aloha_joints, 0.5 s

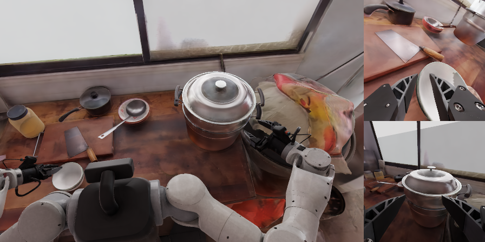R joints -18 46 7 -96 89 -4 66, 257 -508 355, 85 47 -26, 49 -87 2, 80. L joints 144 -32 -138 -103 -46 34 -60, 306 380 102, 48 -60 -63, -54 -78 33, 26. Camera -202 -165 1073, 59 -7 -80, -12 -99 0
[2.507, -0.565, -2.411, -1.789, -0.807, 0.586, -1.044, 0.33, -0.310, 0.810, 0.125, -1.683, 1.548, -0.068, 1.158, 1.00]

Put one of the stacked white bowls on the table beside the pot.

[2.490, -0.563, -2.349, -1.758, -0.802, 0.541, -1.022, 0.32, -0.310, 0.810, 0.125, -1.683, 1.548, -0.068, 1.158, 1.00]
